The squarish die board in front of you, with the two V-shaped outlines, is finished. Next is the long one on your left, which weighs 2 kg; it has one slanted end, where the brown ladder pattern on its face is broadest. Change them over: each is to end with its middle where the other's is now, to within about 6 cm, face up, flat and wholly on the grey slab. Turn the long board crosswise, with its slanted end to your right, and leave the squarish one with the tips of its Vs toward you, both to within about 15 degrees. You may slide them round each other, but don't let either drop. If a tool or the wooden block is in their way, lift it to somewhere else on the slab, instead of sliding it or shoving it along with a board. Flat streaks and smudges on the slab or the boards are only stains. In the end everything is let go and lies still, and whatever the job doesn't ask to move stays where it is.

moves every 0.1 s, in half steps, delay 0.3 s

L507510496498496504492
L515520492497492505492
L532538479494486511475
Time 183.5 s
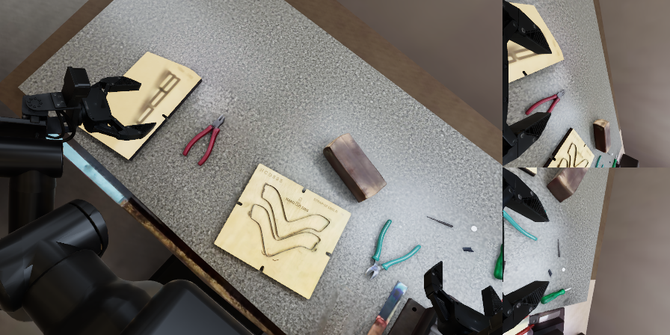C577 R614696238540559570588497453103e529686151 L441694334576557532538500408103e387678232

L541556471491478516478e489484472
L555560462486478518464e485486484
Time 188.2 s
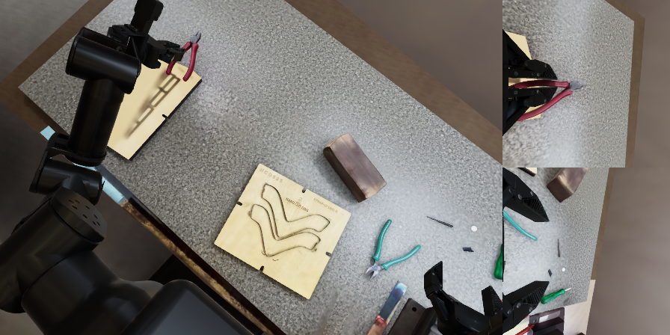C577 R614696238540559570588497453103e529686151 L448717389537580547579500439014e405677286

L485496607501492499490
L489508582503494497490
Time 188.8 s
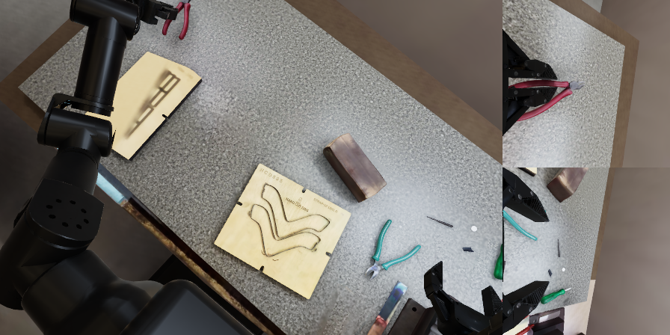C577 R614696238540559570588497453103e529686151 L442719419533579551584500446014e414663306

L507510505501500499517
L505500503500500500517
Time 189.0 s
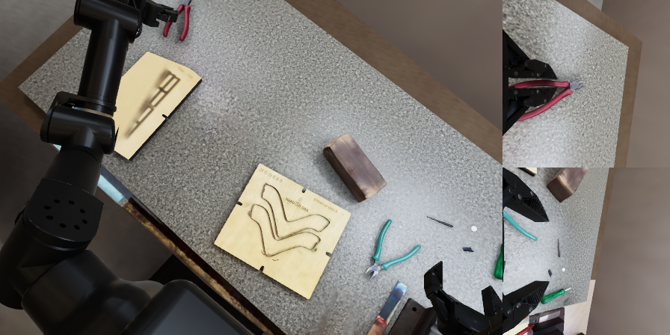C577 R614696238540559570588497453103e529686151 L441727422532579552585500447014e416662307

L504500499500500500515
L503498500501500499506
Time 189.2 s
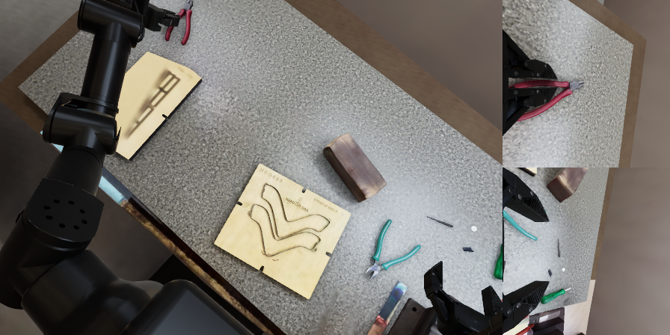C577 R614696238540559570588497453103e529686151 L441730422532579552585500447014e417662307

hold
hold
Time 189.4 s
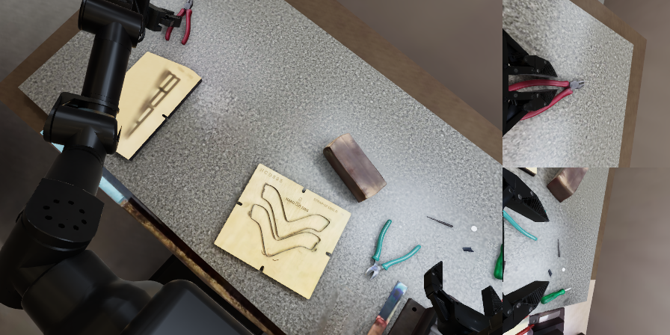C577 R614696238540559570588497453103e529686151 L442730422532579552585500447024e417662307

hold
hold
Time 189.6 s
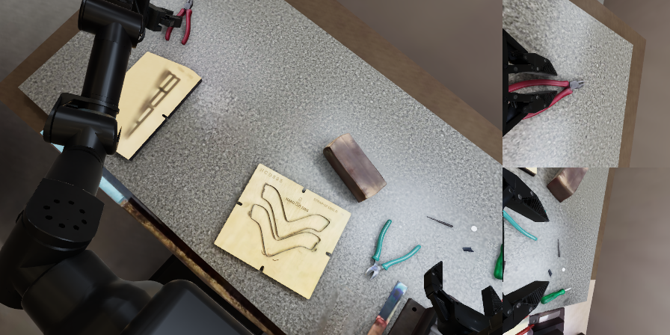C577 R614696238540559570588497453103e529686151 L442730422533579552585500447029e417662307

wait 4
L500486500
L500470500
L495448497499506501500
L486434494497512503500
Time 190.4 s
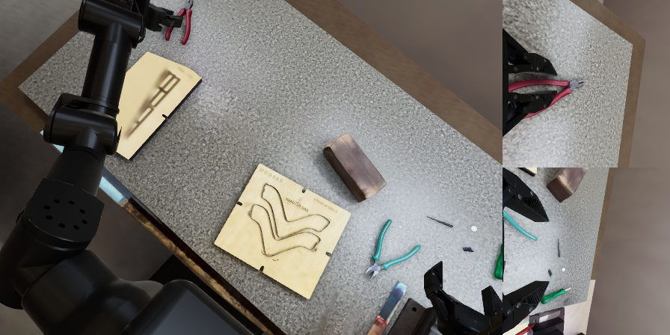C577 R614696238540559570588497453103e529686151 L442729422533579552585500447029e417663307

L466454477492534509513
L450482456488556516513
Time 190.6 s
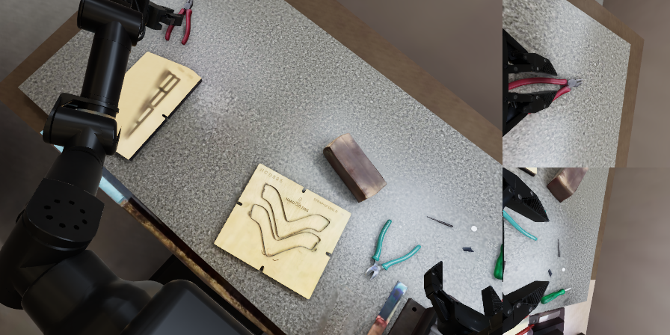C577 R614696238540559570588497453103e529686151 L443726421534579551584499446029e416662307

L425508443486566523521
L419516438486568526515
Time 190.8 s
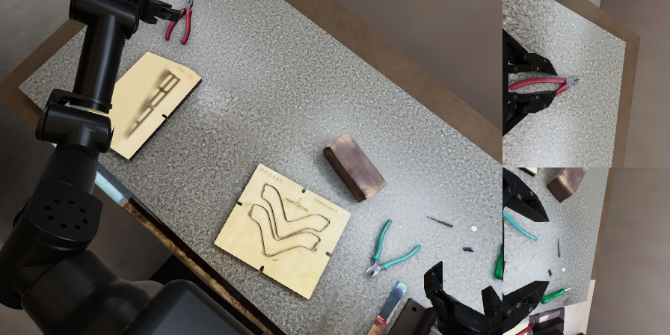C577 R614696238540559570588497453103e529686151 L442720419538580547580498440031e413660308

L417520437488568529521
L423516440493570528515
